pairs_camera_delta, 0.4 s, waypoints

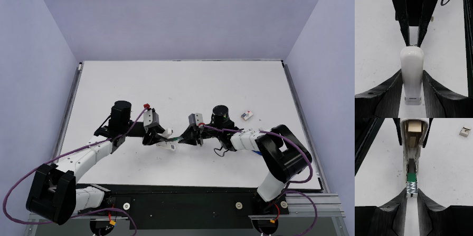R 14 88 933, -98 17 10, -10 -86 49, 16. L -49 67 886, 96 6 29, 11 84 -53, 28. Camera 951, -1 -51 -86

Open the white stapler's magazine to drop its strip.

R: position x=+3 y=+7 z=+7 rotation rx=-2.0 ry=+1.3 rz=-0.5 grip=-4 | L: position x=+0 y=+0 z=+0 rotation rx=+0.0 ry=+0.5 rz=+0.5 grip=-28
